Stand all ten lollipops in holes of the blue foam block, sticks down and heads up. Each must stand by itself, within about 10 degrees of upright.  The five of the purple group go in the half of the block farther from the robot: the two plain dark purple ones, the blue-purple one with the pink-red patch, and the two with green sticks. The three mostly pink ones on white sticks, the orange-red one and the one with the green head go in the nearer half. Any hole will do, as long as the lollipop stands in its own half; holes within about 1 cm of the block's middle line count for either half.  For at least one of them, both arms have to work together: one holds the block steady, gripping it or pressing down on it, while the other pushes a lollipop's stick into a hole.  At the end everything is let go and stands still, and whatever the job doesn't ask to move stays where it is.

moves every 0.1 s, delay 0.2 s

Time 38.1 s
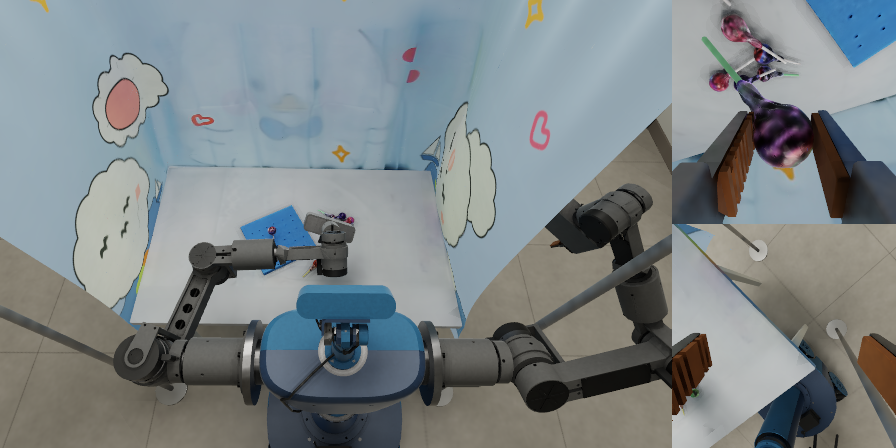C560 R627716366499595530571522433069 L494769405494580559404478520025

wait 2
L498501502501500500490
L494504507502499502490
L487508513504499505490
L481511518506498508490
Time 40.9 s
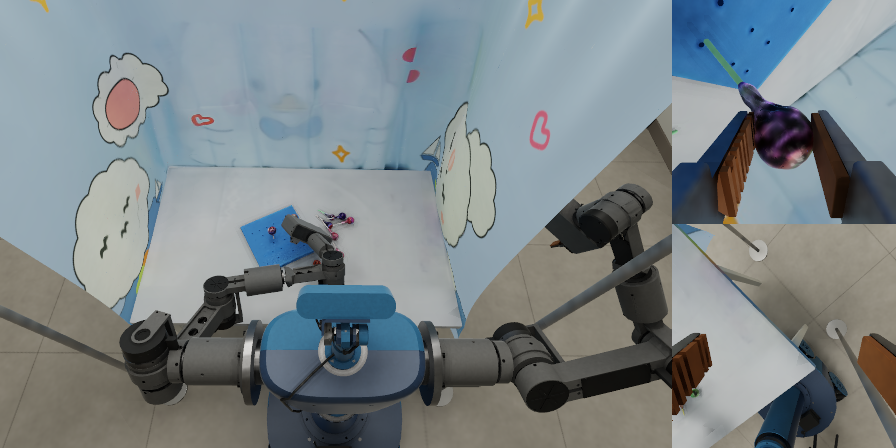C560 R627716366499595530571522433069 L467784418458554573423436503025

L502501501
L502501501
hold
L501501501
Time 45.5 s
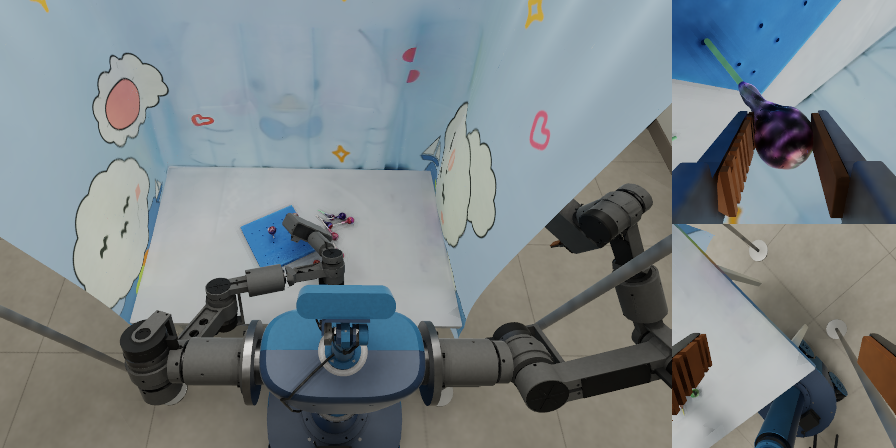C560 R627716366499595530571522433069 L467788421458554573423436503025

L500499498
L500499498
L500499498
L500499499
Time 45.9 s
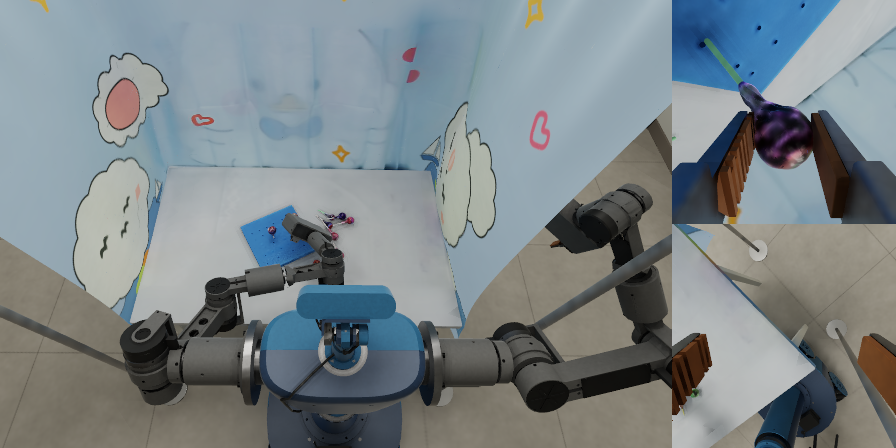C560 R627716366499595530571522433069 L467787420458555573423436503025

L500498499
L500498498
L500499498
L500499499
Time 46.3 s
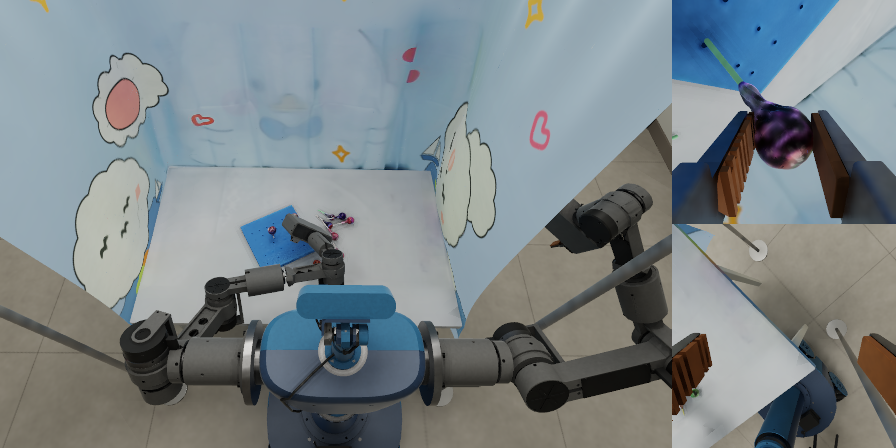C560 R627716366499595530571522433069 L467787420458555573423436504025

L500499499
L500499498
hold
L500500500
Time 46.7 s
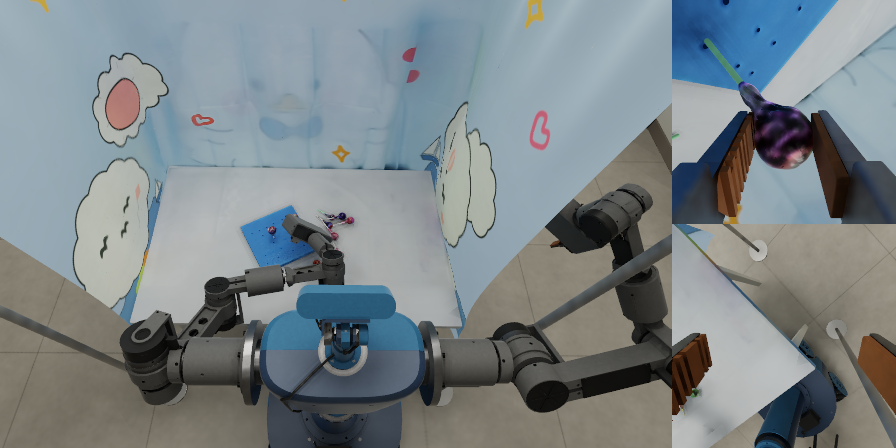C560 R627716366499595530571522433069 L467786419458555573423436504025

L501501501
L502502501
L502502500
L501502500
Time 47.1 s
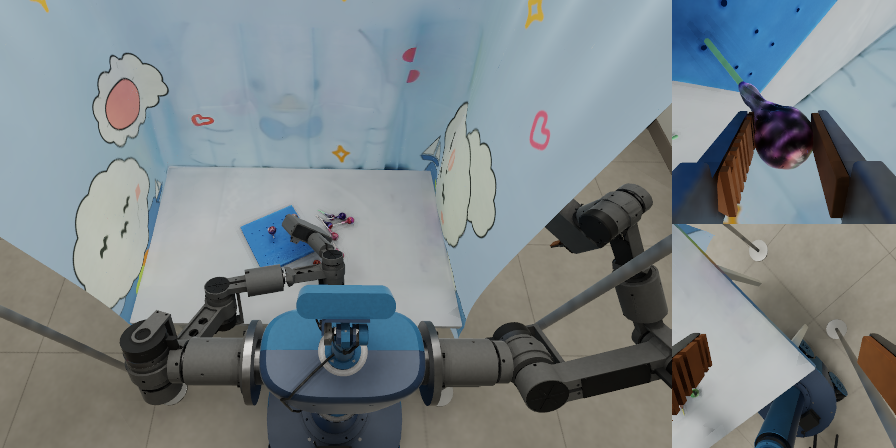C560 R627716366499595530571522433069 L467786419458554573423436503025

L501502501
hold
hold
hold
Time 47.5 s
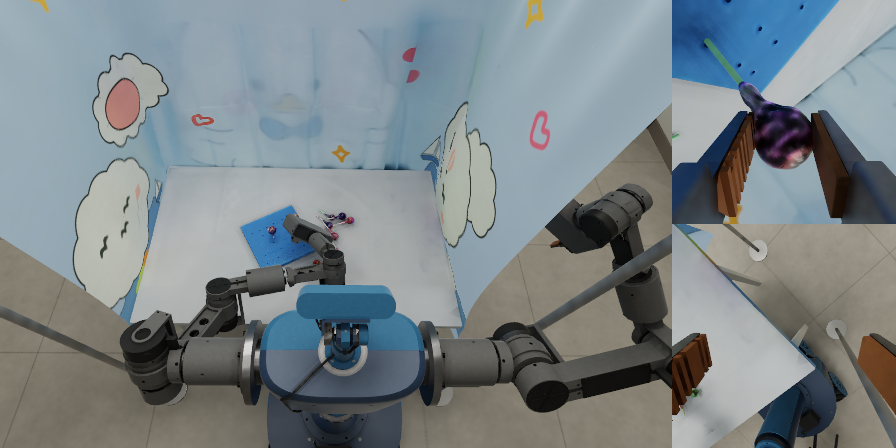C560 R627716366499595530571522433069 L468787419458554573423436503025

hold
L500500501
L500499502
L500500502
L501500502
L500501501
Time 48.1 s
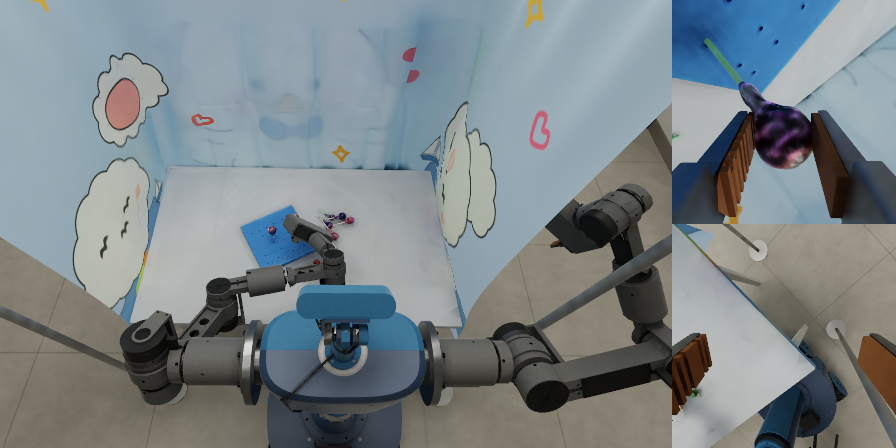C560 R627716366499595530571522433069 L468787420458554573423436503025

L500502501
L500502501
L500502501
L500502501
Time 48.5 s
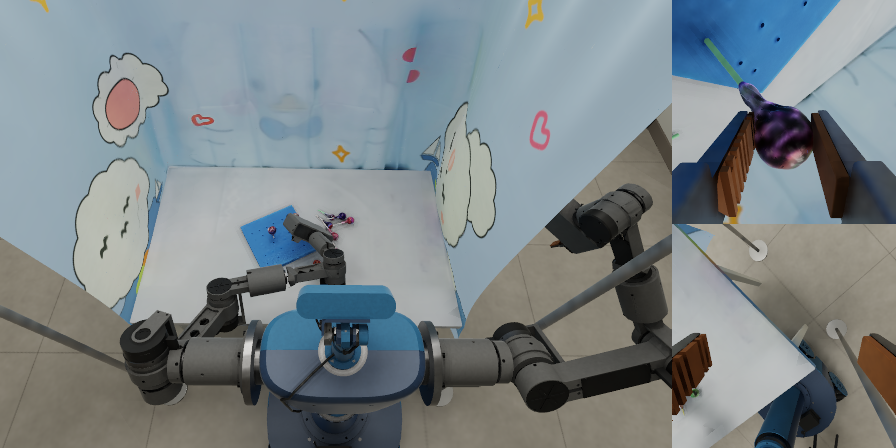C560 R627716366499595530571522433069 L468787420458554573423436503025

L499502502
L499502502
L500502501
L500502501
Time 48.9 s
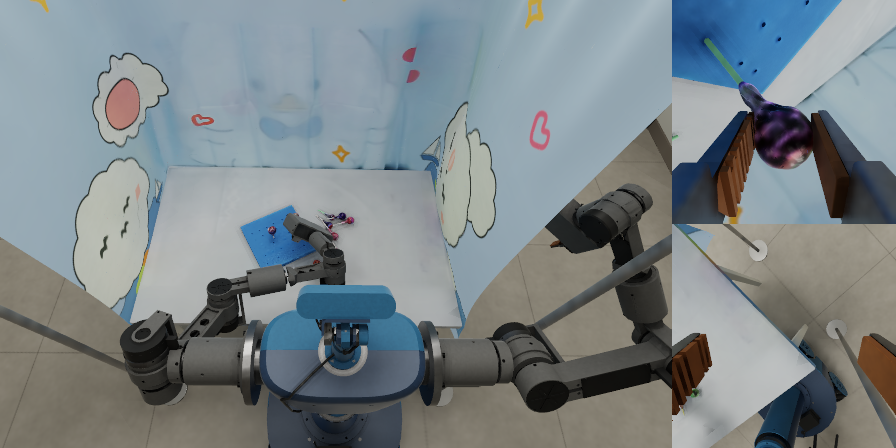C560 R627716366499595530571522433069 L468788421458554573423436503025

L500502501
L500502500
L500502499
L500502500
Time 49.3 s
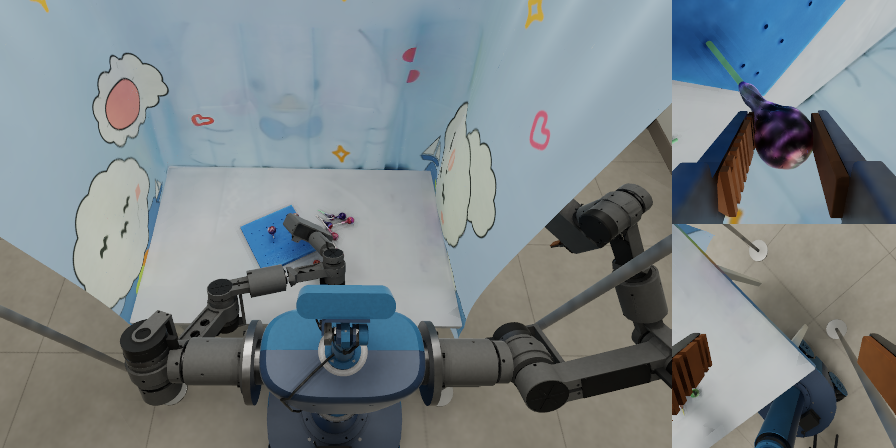C560 R627716366499595530571522433069 L467789421458554573423436503025

L500502500
hold
hold
hold
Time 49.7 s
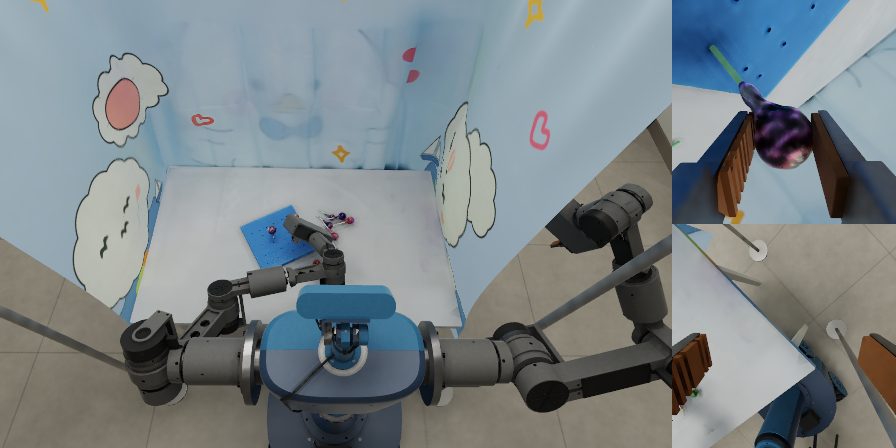C560 R627716366499595530571522433069 L468790421458554573423436503025

hold
L499502500
L498503500
L498504500
L499503500
L500502500501500499514
L500501500501500499512
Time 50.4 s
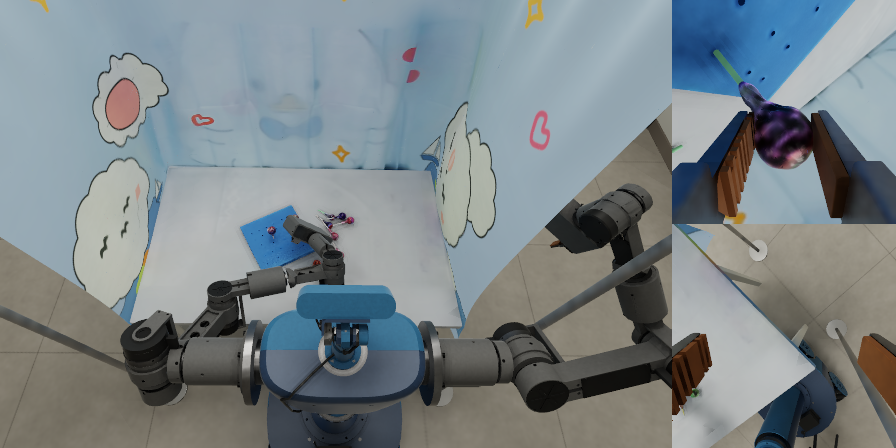C560 R627716366499595530571522433069 L467791421458554573423436503025

hold
hold
hold
hold
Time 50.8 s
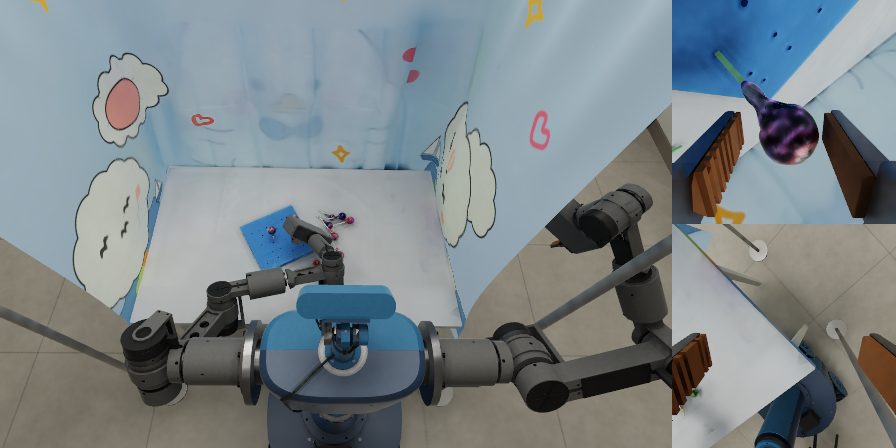C560 R627716366499595530571522433069 L467791421458554573423437503037

L499493500
L498485500
L499474501
L500466501
L500470500
L500476500
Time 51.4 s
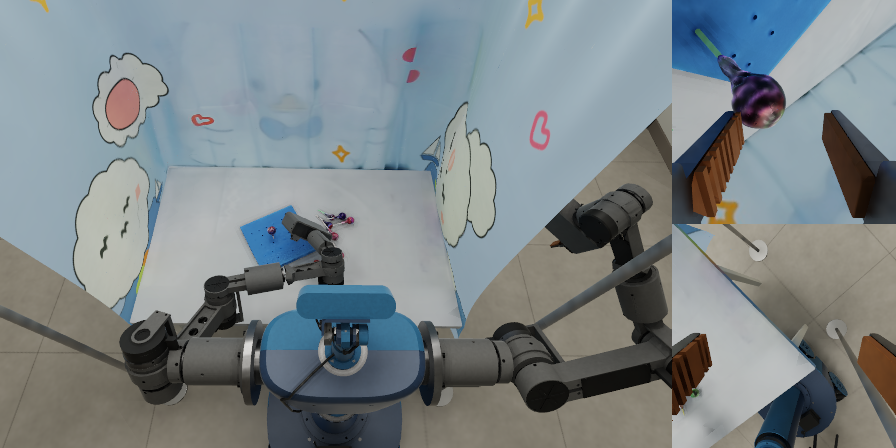C560 R627716366499595530571522433069 L467784421459554573422437503037

L500488500510487483500
L500497500520474466500
L500500500521472462500
L500500500521472462500
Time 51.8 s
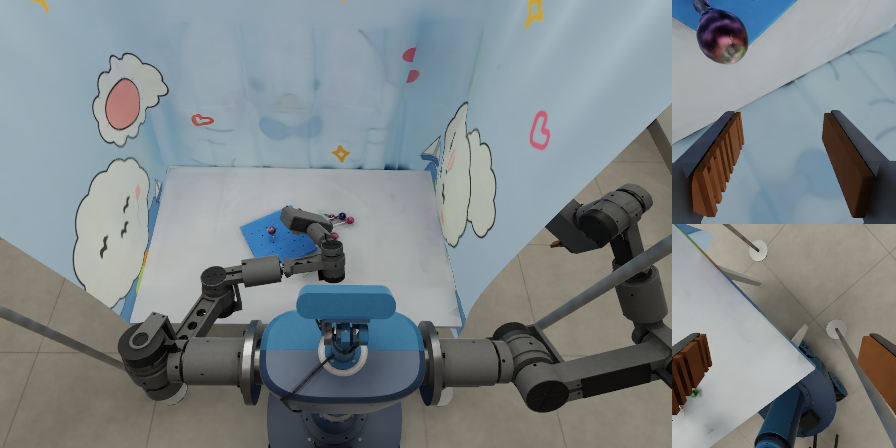C560 R627716366499595530571522433069 L467775421458554573413454484037

L500500500522472462500
L500500500522472462500
L500500500522472462500
L500500500522472463500
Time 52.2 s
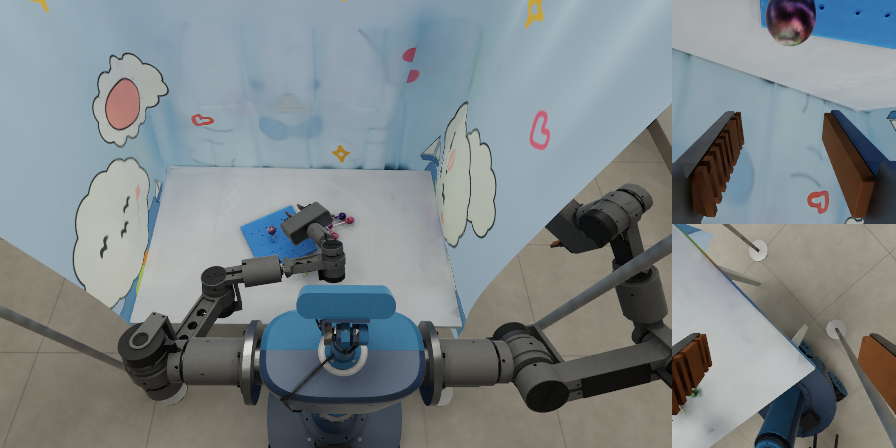C560 R627716366499595530571522433069 L467775421459555573422520440037

L500500500522472462500
L500500500521472462500
L500500500522472462500
L500500500522471462500
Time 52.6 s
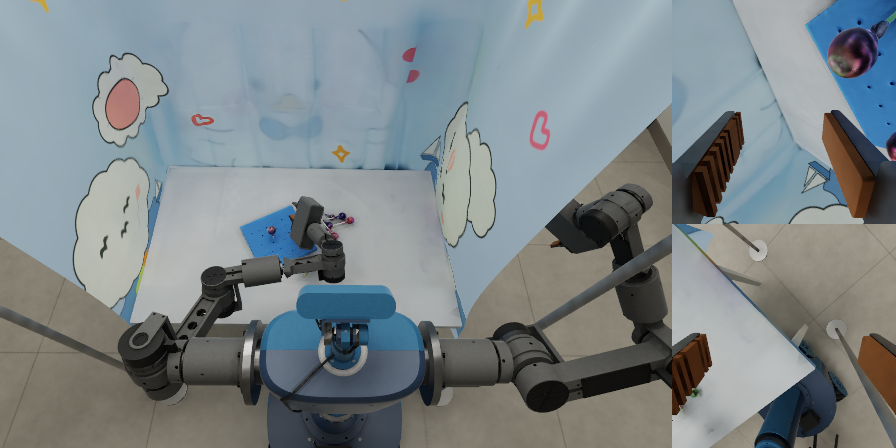C560 R627716366499595530571522433069 L467775421459554573482574435037

L500500500522472462500
L500500500522472462500
L500500500522472462500
L500500500521472462500
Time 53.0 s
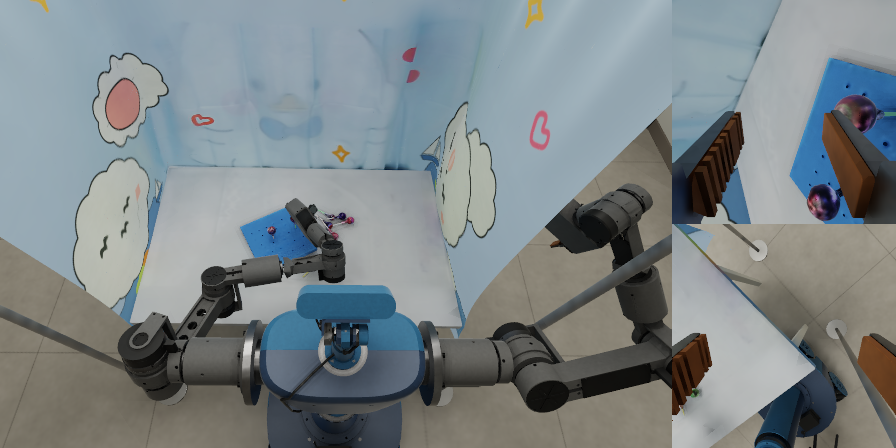C560 R627716366499595530571522433069 L467775421459554573554579472037

L500500500512485479500
L500500500502498497500
hold
hold
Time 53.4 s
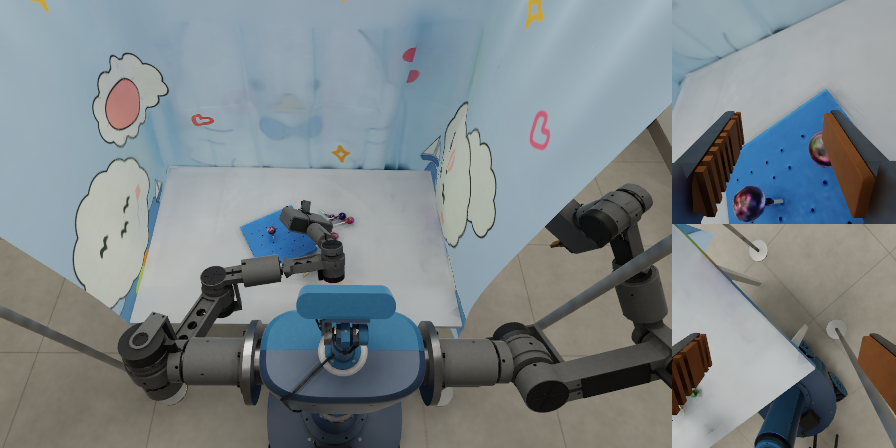C560 R627716366499595530571522433069 L467775421459554573585552509037

hold
L512508494499502495500
L542528477495506484500
L572544454490509473500
L586547434486510467500
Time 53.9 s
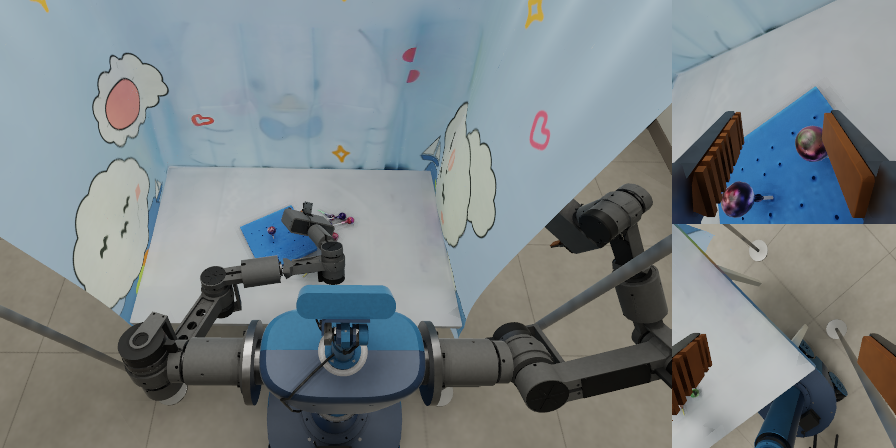C560 R627716366499595530571522433069 L472778419464558573588546506037

L578537429485509469500
L550521448488505480500
L517507480495502493500
L503501496
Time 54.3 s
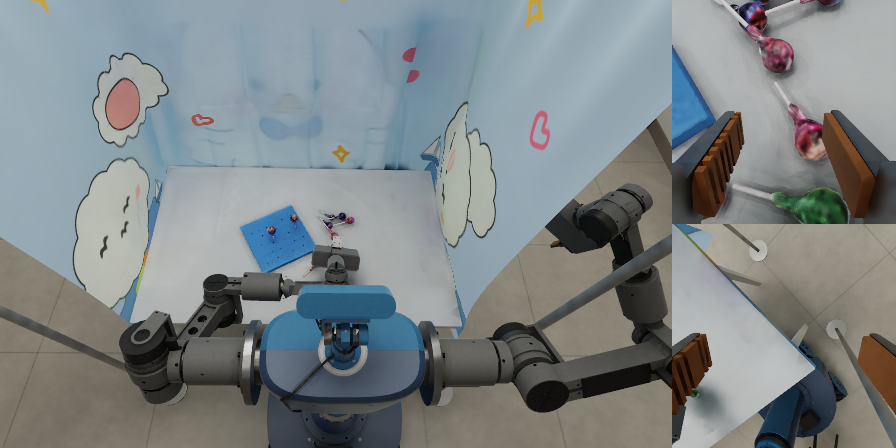C560 R627716366499595530571522433069 L503795393503578562599504490037

hold
hold
hold
L499503503
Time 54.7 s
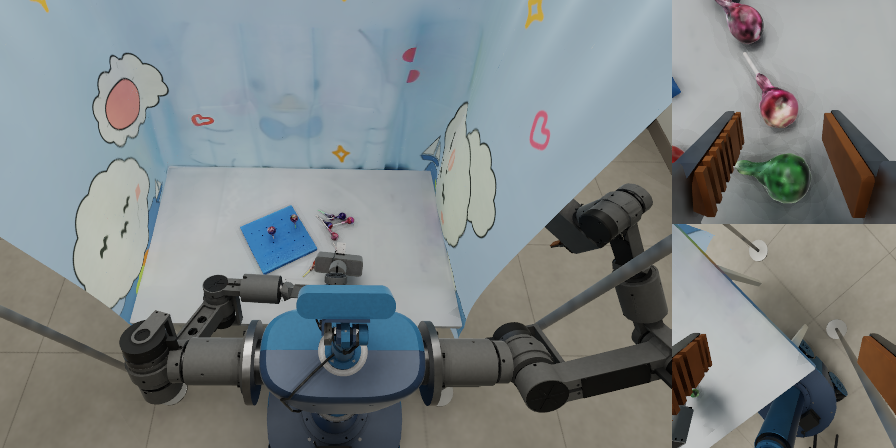C560 R627716366499595530571522433069 L506796390507580560599500489037

L498506507
L498508507
L499508506
L500511505
L501512505
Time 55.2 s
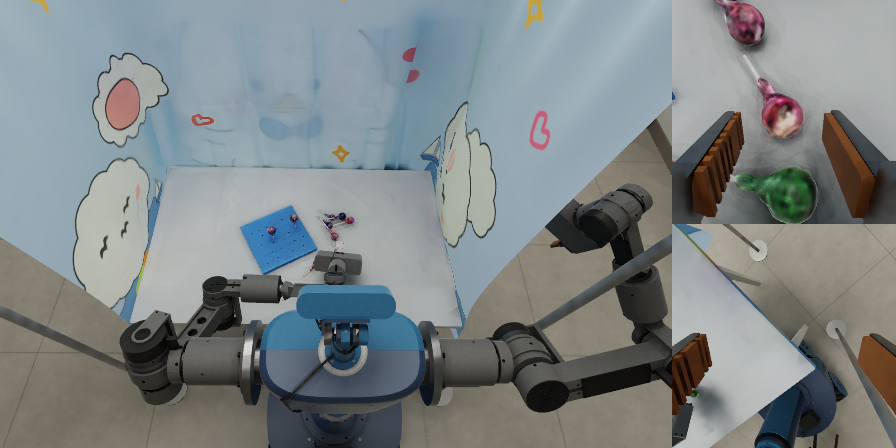C560 R627716366499595530571522433069 L506799392507580560599500489037

L501508503
L501507502
L501508503
L501507503
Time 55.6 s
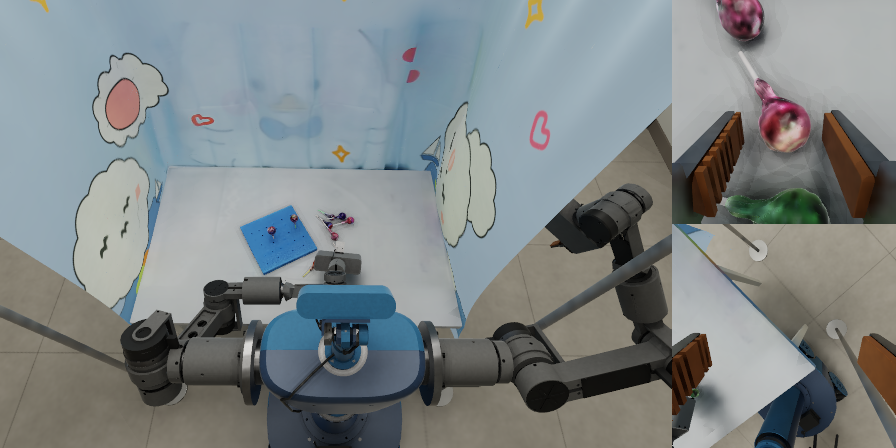C560 R627716366499595530571522433069 L506803394507580560599500489037

L500505502
L500503501
L500502501
L500501501500500500473
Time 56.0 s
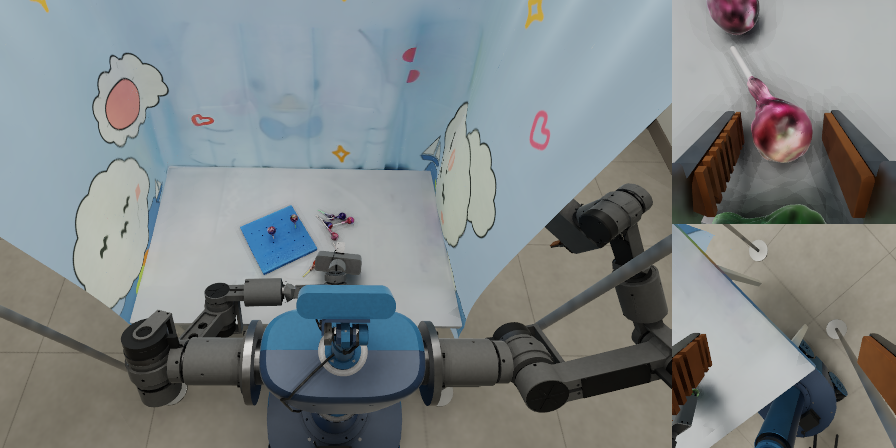C560 R627716366499595530571522433069 L506805395507580560599500489037

L500501500500500500473
L500500500500500500485
L500500500500500500485
L500500500500500500485
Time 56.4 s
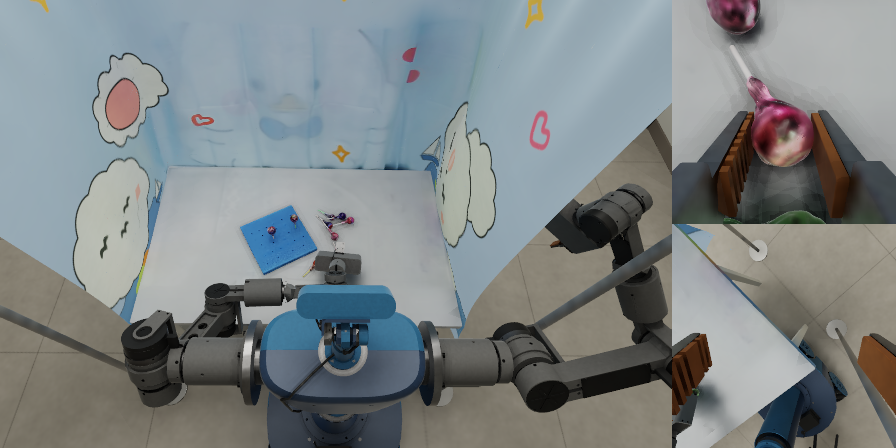C560 R627716366499595530571522433069 L506806396507580560599500489025

L498494501
L497487502
L498475501
L499466501
L500464501
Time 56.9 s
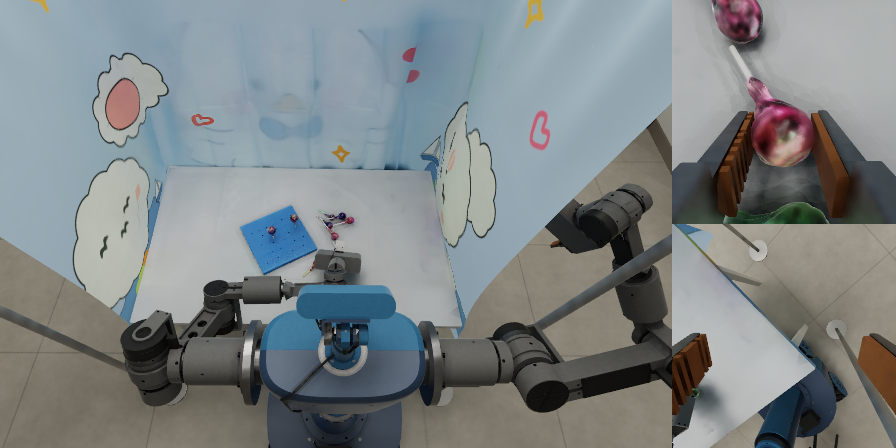C560 R627716366499595530571522433069 L506802395507580559599500488025

L500464500
L500463500
L500463501
L500479501
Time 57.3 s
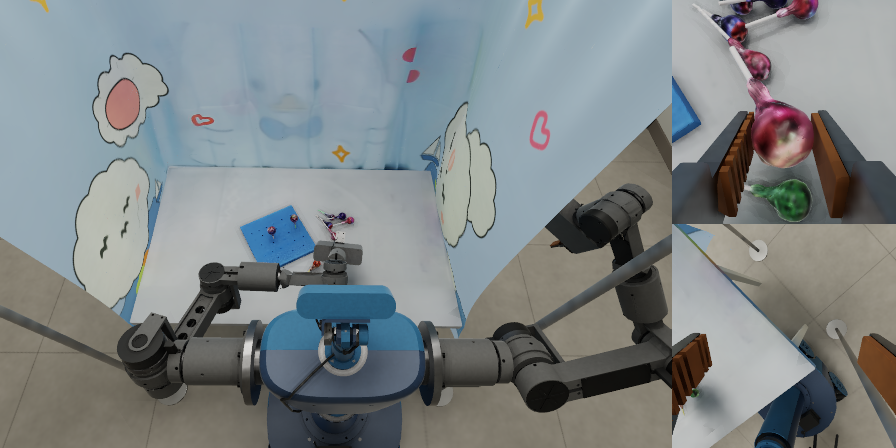C560 R627716366499595530571522433069 L506787395507580559599500488025

L500496500
hold
hold
L500499501502519515490
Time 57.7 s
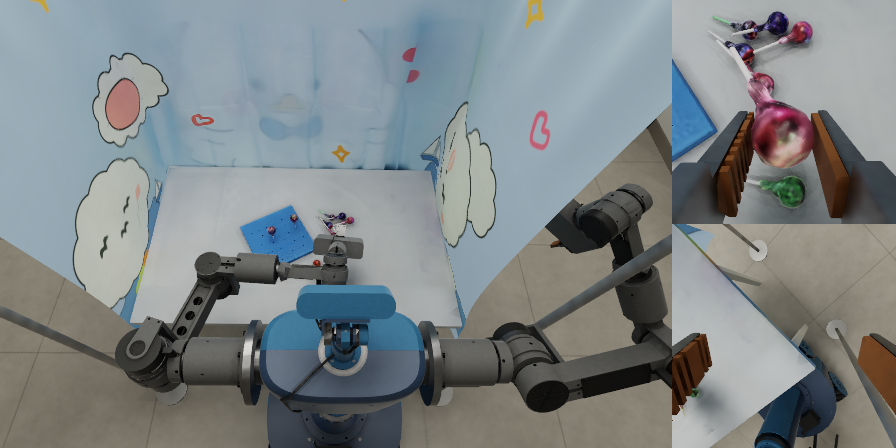C560 R627716366499595530571522433069 L505779396507580560599500488025

L500499501503538529490
L500500500503541531490
L500501499503541531490
L500500500503541531490
L500500500503542531490
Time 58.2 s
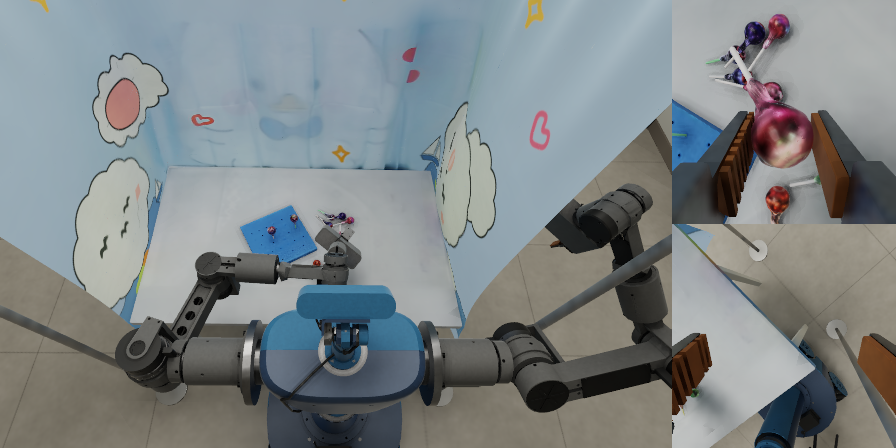C560 R627716366499595530571522433069 L505780396507580559571538441025

L500500500503542531490
L500500500504542531490
L500500500504542531490
L500500500503541531490
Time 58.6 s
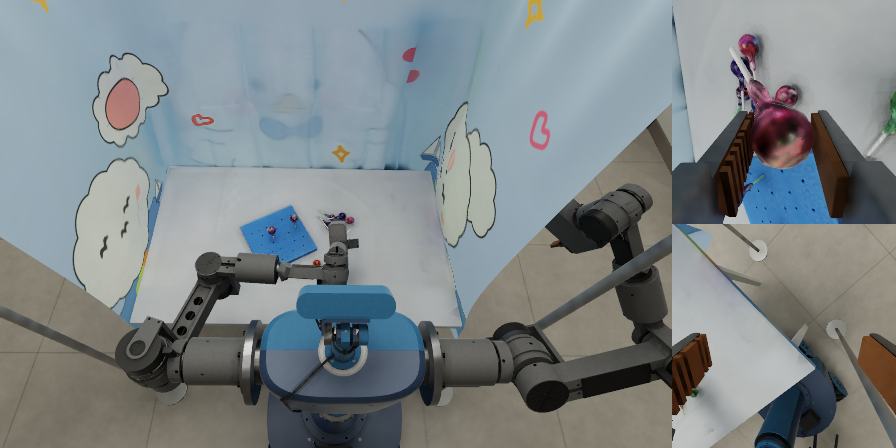C560 R627716366499595530571522433069 L505779396507580559496560420025

L500500500503541531490
L500500500503542531490
L500500500503541531490
L500500500504541531490
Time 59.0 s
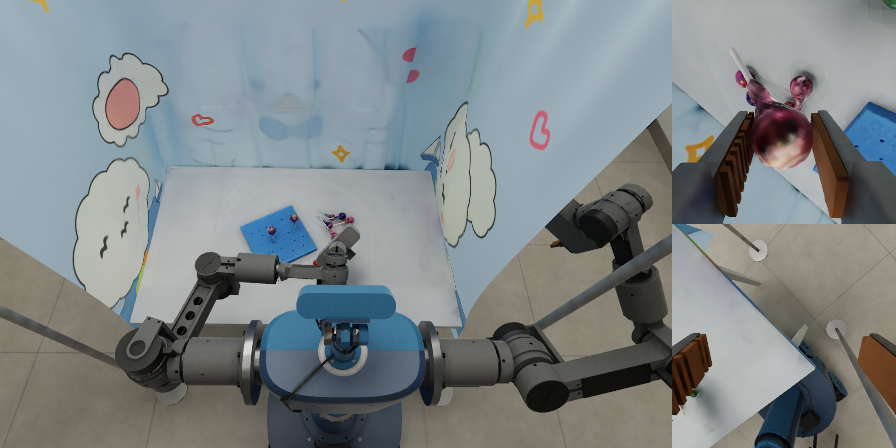C560 R627716366499595530571522433069 L505780396507580559424543451025

L500500500502523517490
L500500500500504503490
hold
hold
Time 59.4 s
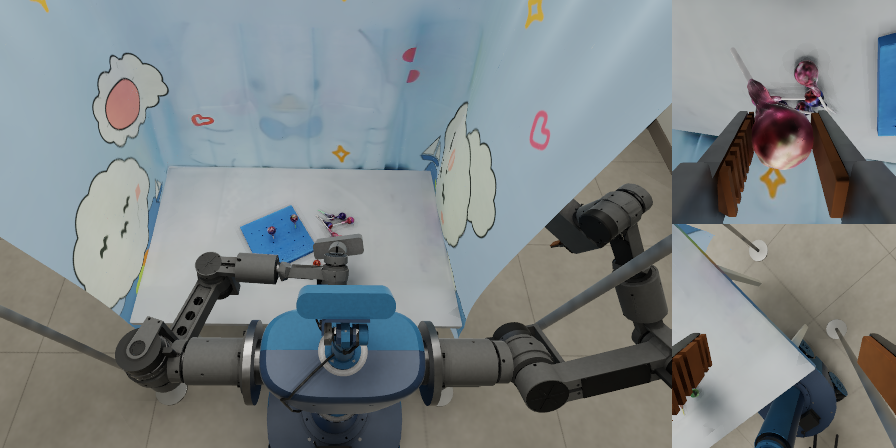C560 R627716366499595530571522433069 L505780396507580559401514493025

hold
L495501503501500502490
L482505511501499508490
L466509519501499516490
L453512521501498523490
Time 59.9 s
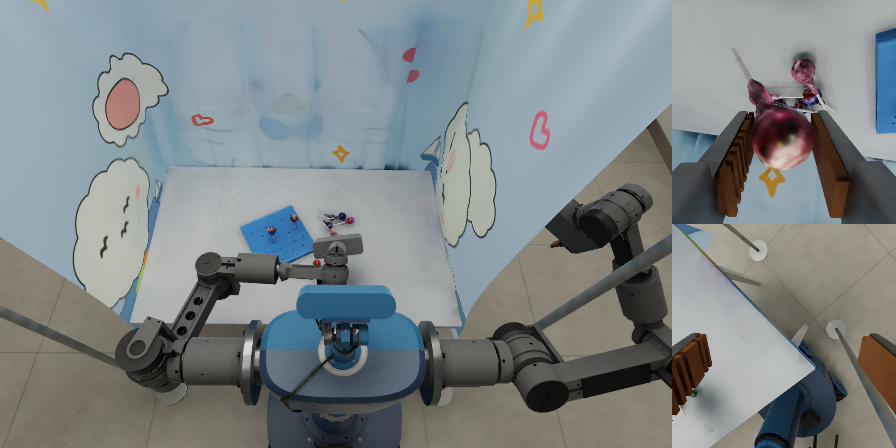C560 R627716366499595530571522433069 L503780397504580560401511492025

L445513518499497526490
L444512512497498526490
L447511507495497525490
L457508502495497520490
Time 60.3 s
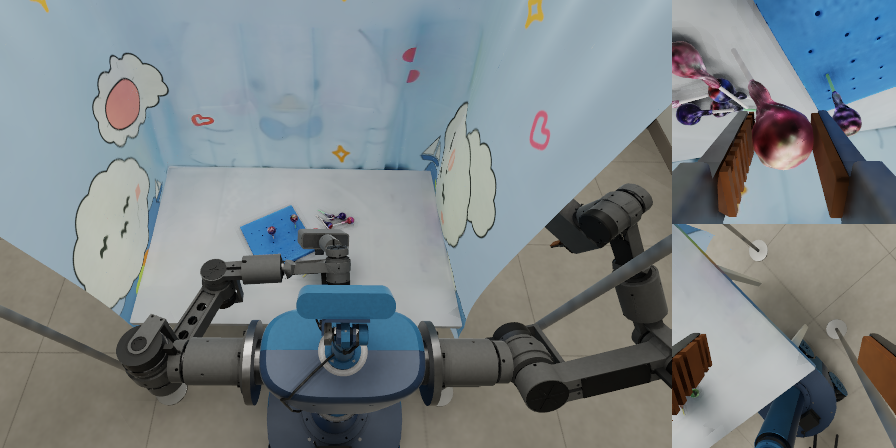C560 R627716366499595530571522433069 L482785405475576560403476490025

L474504499496498512490
L491501499498499504490
hold
hold
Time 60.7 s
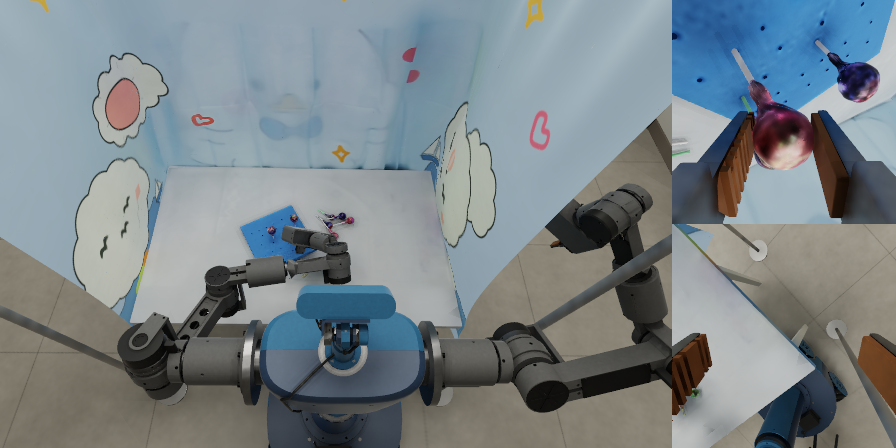C560 R627716366499595530571522433069 L467787406455571554413453490025

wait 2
L500501501
L501501501
L501501502
L501501502
L501501502
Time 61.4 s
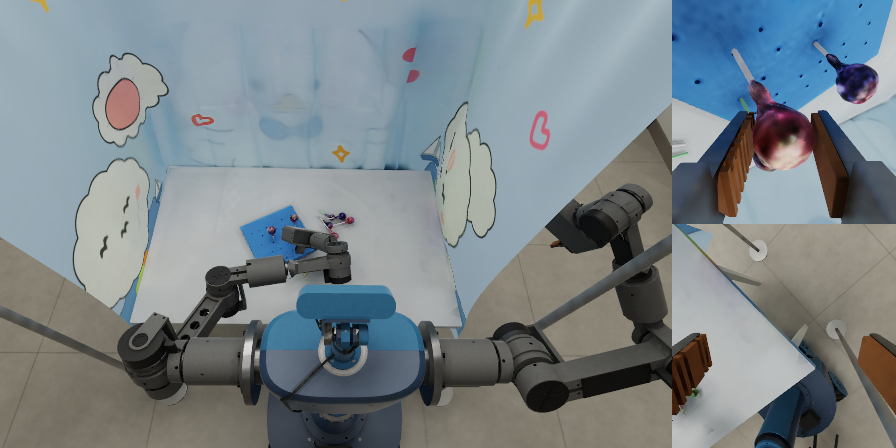C560 R627716366499595530571522433069 L467788407455571554413452489025

L501501502
L500502502
L500502502
L500502501
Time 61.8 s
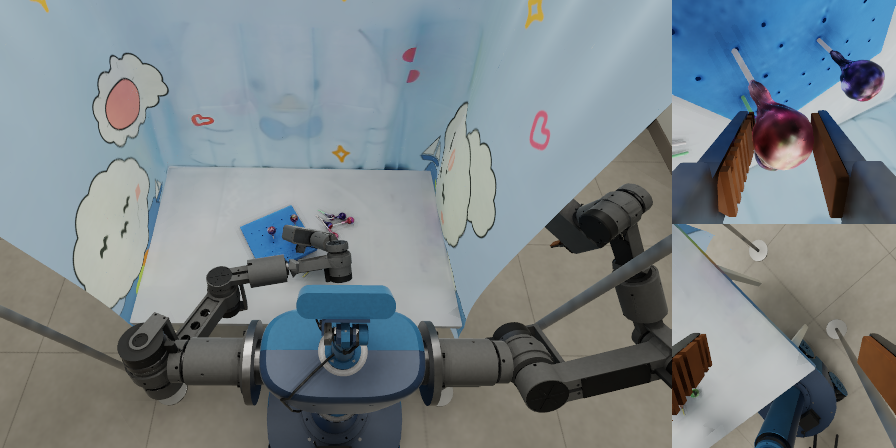C560 R627716366499595530571522433069 L468788408455571554413452489025

L499502501
L499502502
L500502502
hold
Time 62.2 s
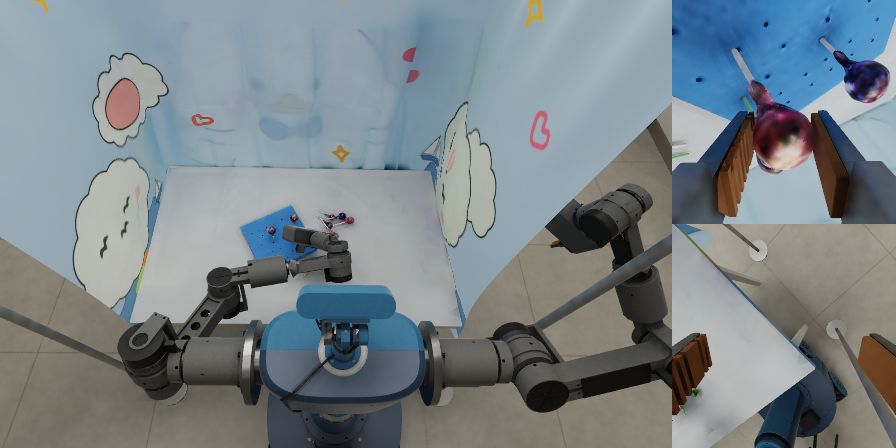C560 R627716366499595530571522433069 L468789408455571554413453490025

hold
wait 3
L499500500
L498501500
L497501500
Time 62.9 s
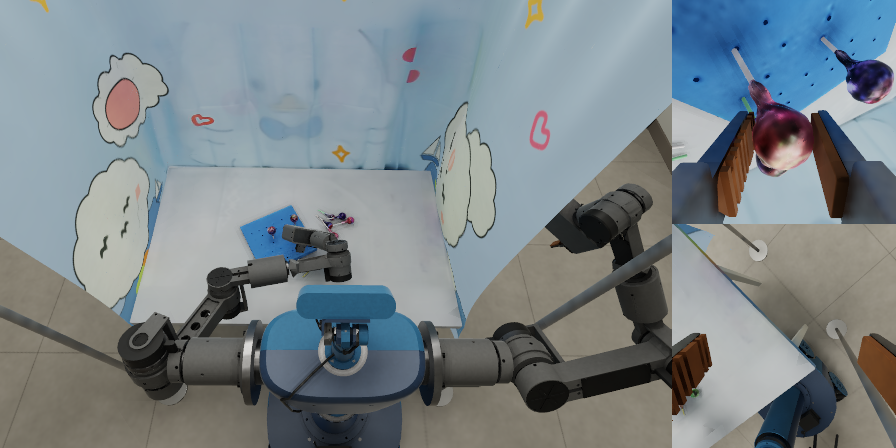C560 R627716366499595530571522433069 L467789408455571554413452490025

L497500500
L499501501
L500502501
L500502501
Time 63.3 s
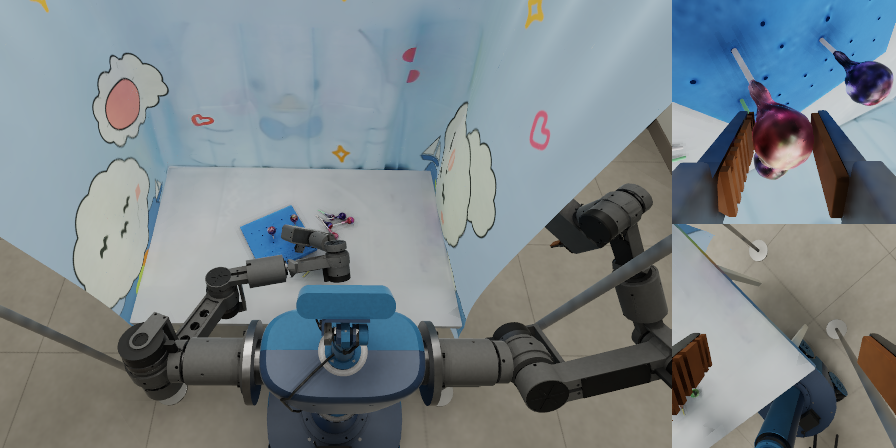C560 R627716366499595530571522433069 L467789409455571554413452490025

L500502501
L500502501
L500502502
L500502502
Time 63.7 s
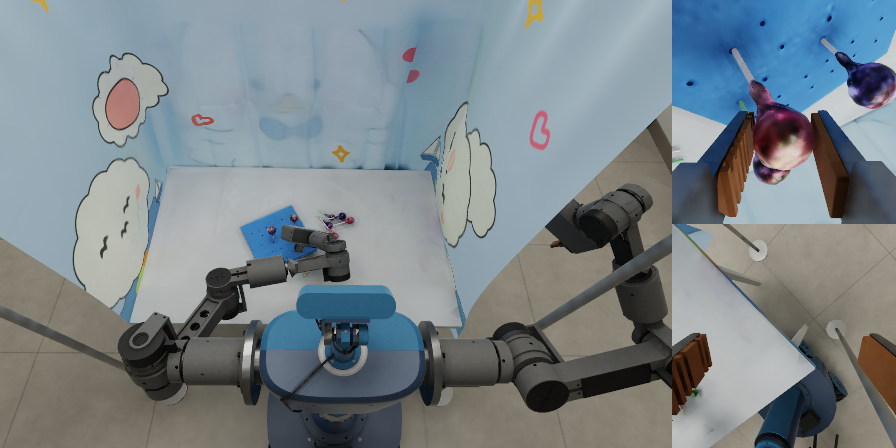C560 R627716366499595530571522433069 L466790409455571554413452489025

hold
L500501500
L500502500
L500502500
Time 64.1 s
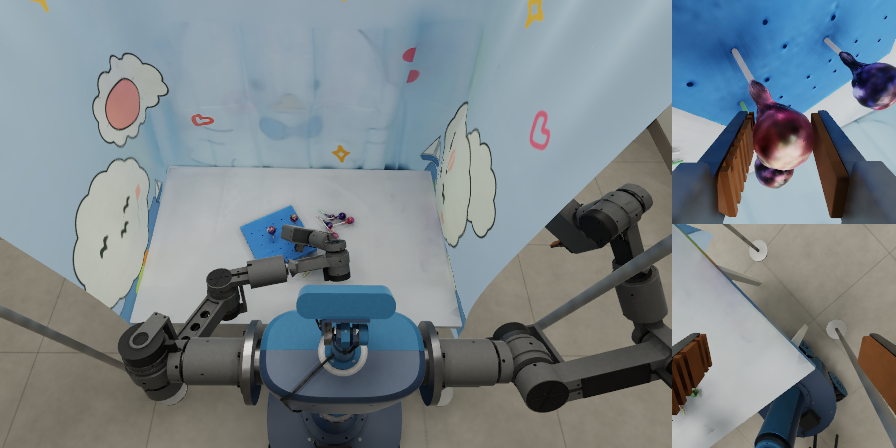C560 R627716366499595530571522433069 L466791410455571554413452489025

L500502500
L500503500
L500503500
hold
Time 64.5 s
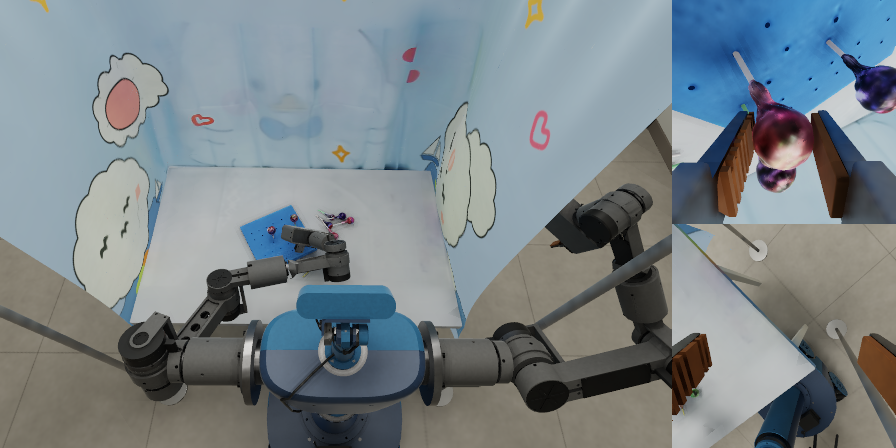C560 R627716366499595530571522433069 L466792410455571554413452489025

hold
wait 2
L500501500501500500490
L499503499
L499504499501500500490
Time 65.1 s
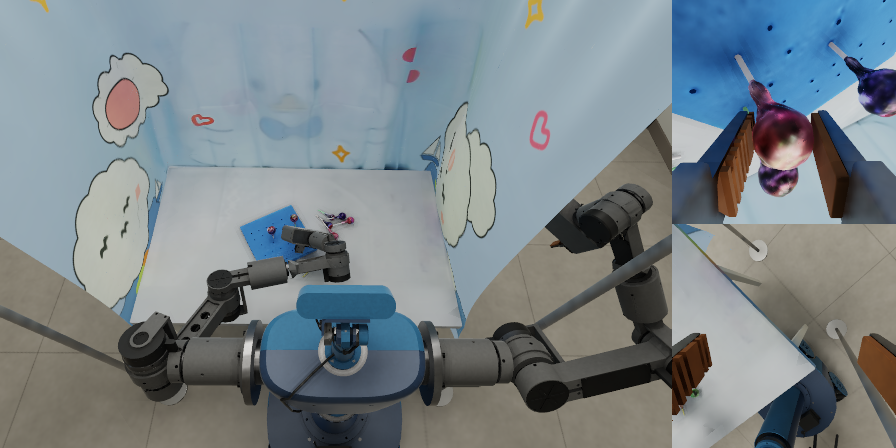C560 R627716366499595530571522433069 L466792410455571554413452489025

L500504499
L500503499501500500514
L500501500501500500512
hold
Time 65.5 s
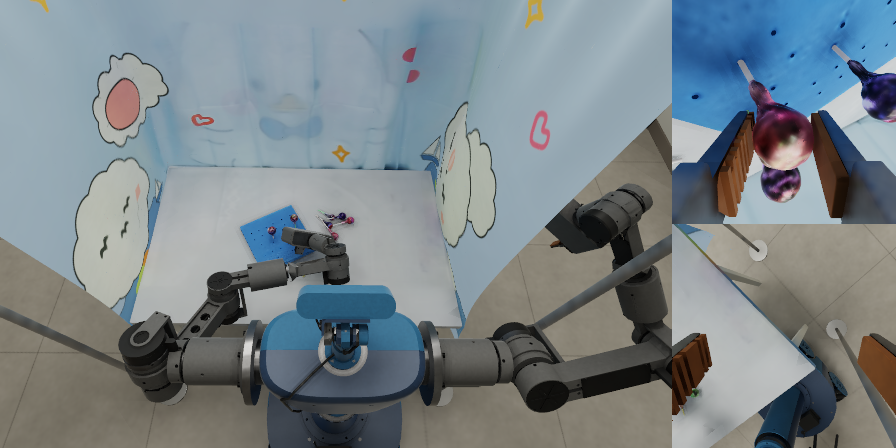C560 R627716366499595530571522433069 L466794409455570555413452489029

hold
hold
hold
L500493500
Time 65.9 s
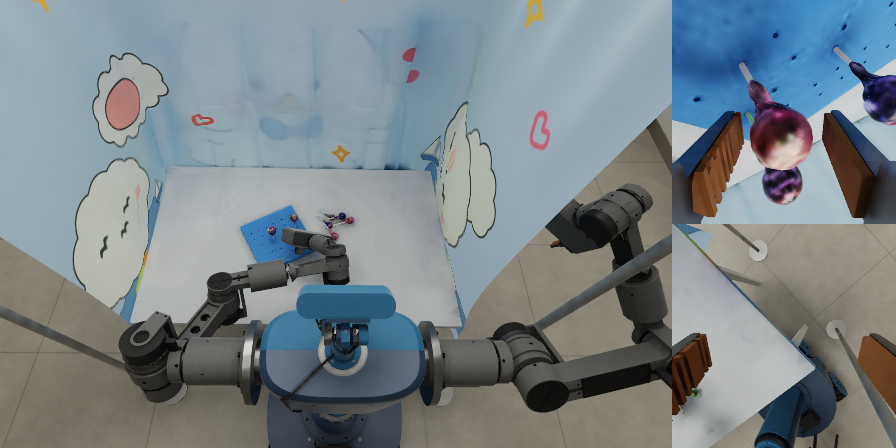C560 R627716366499595530571522433069 L466794409455570555413452489037

L499486501
L499476501
L500466500
L500470500
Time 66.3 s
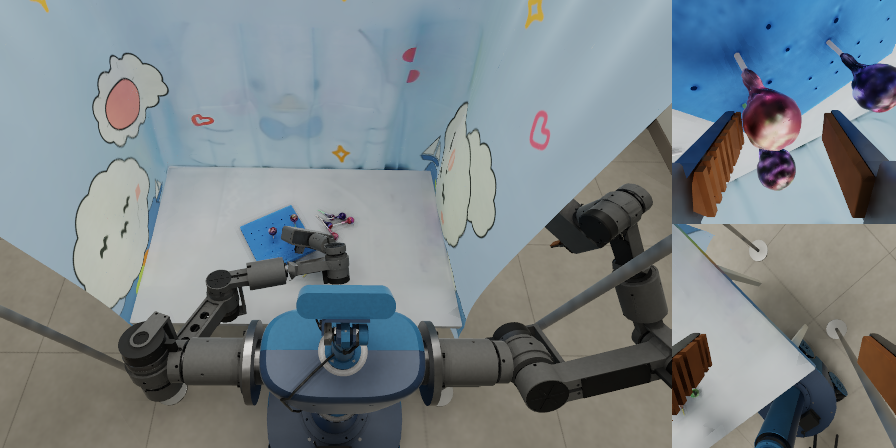C560 R627716366499595530571522433069 L466790409455570555413452489037

L500476501
L500487501511484487500
L500496500522467474500
L500500500524463471500
